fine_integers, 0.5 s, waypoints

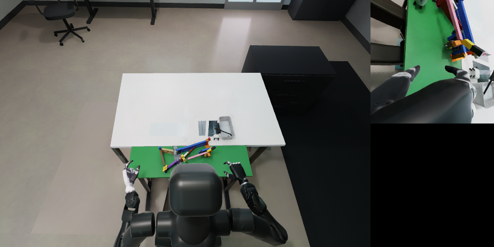R 319 -235 122, 46 52 -72, 85 -2 53, 42, tips 2 85 168, 2 144 186, -10 96 122, -27 101 119, -48 106 117. L 358 321 155, 73 -58 34, 63 78 -1, 50, tips -5 92 166, -4 158 173, 7 110 114, 24 113 115, 42 111 114. Camera -88 40 1249, 56 -3 -83, -4 -100 1
31917,-23538,12200,19070,21956,11730,4183,238,8468,16840,191,14358,18614,-1044,9593,12164,-2725,10117,11928,-4782,10594,11747,35771,32095,15475,4017,11734,-5963,5020,-507,9243,16589,-363,15849,17320,661,10974,11420,2431,11254,11544,4229,11063,11364

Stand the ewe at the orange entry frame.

33282,-12208,10206,20263,24472,11255,4815,239,8504,16830,189,14309,18611,-1043,9594,12159,-2725,10117,11928,-4782,10594,11746,36042,34161,16799,3141,11208,-5365,5658,-501,9331,16575,-363,15849,17320,661,10974,11419,2430,11254,11543,4229,11063,11363
